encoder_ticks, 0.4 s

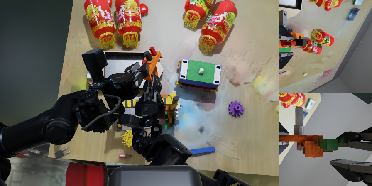R joints 0 -15 58 -122 15 48 -56, 410 -25 298, 99 -12 5, -13 -82 56, 10. L joints -33 46 -46 -139 113 11 62, 414 15 402, 69 -52 -51, -17 -79 59, 23. Camera 155 20 1162, 24 0 -97, 0 -100 0
2043,1879,2705,661,2220,2589,1409,10,1672,2575,1525,470,3333,2168,2756,23

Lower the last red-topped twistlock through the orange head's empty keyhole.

2039,1878,2707,661,2218,2591,1408,0,1665,2608,1555,431,3369,2168,2766,24
